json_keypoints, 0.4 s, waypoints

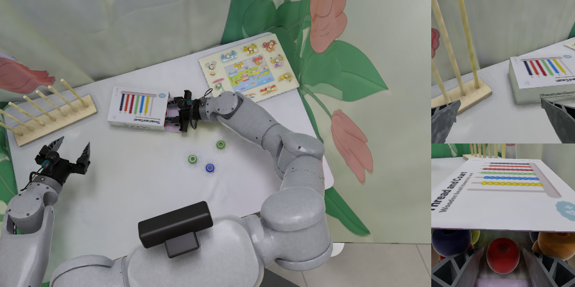R 477 -12 16, 37 83 -40, 91 -41 0, 36. L 415 257 147, 77 -45 -46, -50 -87 0, 78. Camera 25 -47 1195, 24 -8 -97, -31 -95 0
{"right": {"points": [432.4, -112.1, 64.6, 451.6, -0.5, 16.1, 502.7, -23.4, 16.0]}, "left": {"points": [322.6, 310.0, 202.8, 389.9, 213.9, 147.4, 439.3, 299.1, 147.1]}}

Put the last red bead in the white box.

{"right": {"points": [429.8, -118.3, 66.9, 450.2, -7.1, 18.6, 498.8, -28.7, 18.7]}, "left": {"points": [322.6, 310.0, 202.7, 389.9, 214.0, 147.3, 439.2, 299.1, 147.0]}}
